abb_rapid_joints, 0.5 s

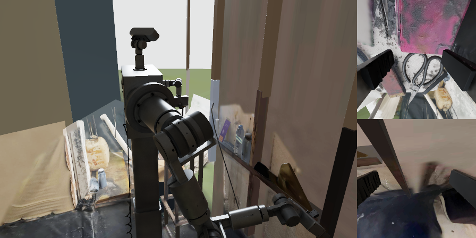R joints 108 -69 -70 -78 13 52 -10, 722 -502 -12, 77 1 -64, 1 -100 0, 96. L joints 112 25 -114 -101 -60 96 63, 386 823 106, 0 0 -100, -98 -18 0, 66. Torso joints 467. Base. Head 38 40. Camera -105 -1251 846, 22 91 -34, 97 -23 0
T_ROB_R: MoveAbsJ [108.2,-69.4,-70.0,-77.8,12.9,52.0,-10.4], vmax, fine, tool0;
T_ROB_R: g_MoveTo 95.8;
T_ROB_L: MoveAbsJ [112.5,25.3,-114.1,-101.3,-60.1,96.3,62.8], vmax, fine, tool0;
T_ROB_L: g_MoveTo 65.6;
Set_torso [466.6];
Set_base [0.0,0.0,0.0];
Set_head [37.9,39.9];

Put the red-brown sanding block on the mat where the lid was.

T_ROB_L: MoveAbsJ [103.5,17.1,-108.3,-74.6,-65.7,89.2,68.9], vmax, fine, tool0;
T_ROB_L: g_MoveTo 65.8;
Set_head [37.8,39.9];
